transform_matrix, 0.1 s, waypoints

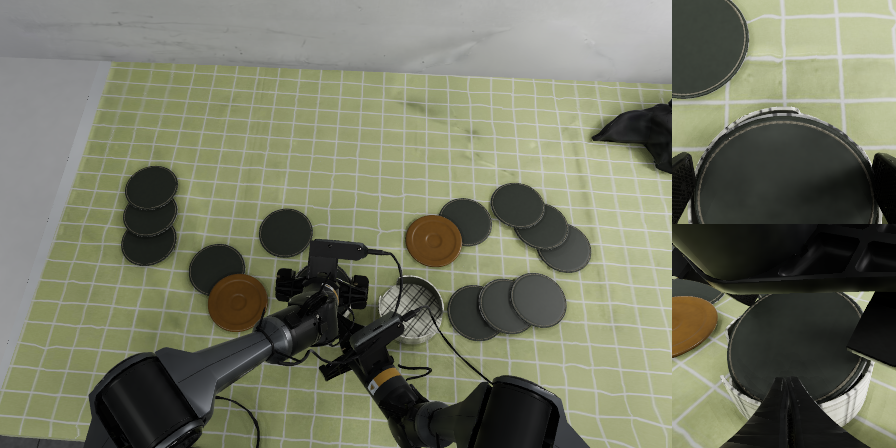R 255 44 45, 77 55 -32, 57 -82 -2, 0. L 321 72 55, 54 -1 -84, -4 -100 -2, 97. Camera 17 44 931, 43 1 -90, 5 -100 1
right matrix: 0.278 0.572 0.771 0.255 0.167 -0.820 0.548 0.044 0.946 -0.024 -0.324 0.045; gripper: 0.000
left matrix: 0.844 -0.042 0.535 0.321 -0.045 -0.999 -0.007 0.072 0.535 -0.018 -0.845 0.055; gripper: 0.097

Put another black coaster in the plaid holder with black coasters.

right matrix: 0.346 0.586 0.733 0.243 0.252 -0.810 0.529 0.038 0.904 0.002 -0.428 0.019
left matrix: 0.842 -0.051 0.537 0.321 -0.051 -0.999 -0.014 0.073 0.537 -0.016 -0.843 0.058; gripper: 0.092
